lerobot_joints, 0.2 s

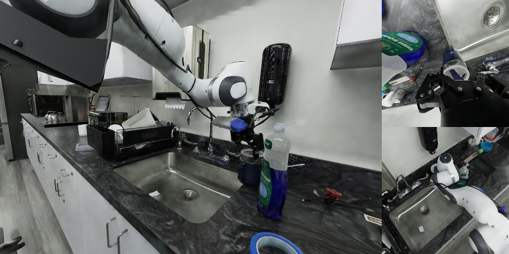R joints -12 53 -4 -62 1 132 11, 813 -227 268, 25 -12 -96, 44 90 0, 82. Camera 204 -410 471, 78 61 -16, 62 -79 3
{"j1.pos": -12.5, "j2.pos": 53.5, "j3.pos": -4.1, "j4.pos": -61.9, "j5.pos": 1.1, "j6.pos": 131.5, "j7.pos": 11.0, "grip.pos": 92}

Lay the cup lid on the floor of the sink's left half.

{"j1.pos": -12.5, "j2.pos": 52.8, "j3.pos": -4.1, "j4.pos": -62.6, "j5.pos": 1.0, "j6.pos": 131.1, "j7.pos": 10.9, "grip.pos": 46}
